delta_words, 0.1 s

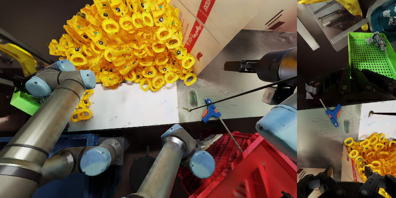R 302 381 194, 0 88 47, -100 -1 1, 88. L -656 560 160, -93 26 -27, 36 80 -47, 4. Camera 810, -2 98 20, 100 2 0

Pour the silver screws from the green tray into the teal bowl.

L right 11 down 3 away 12 tipnear 4 cw 2 tipleft 3 close 4
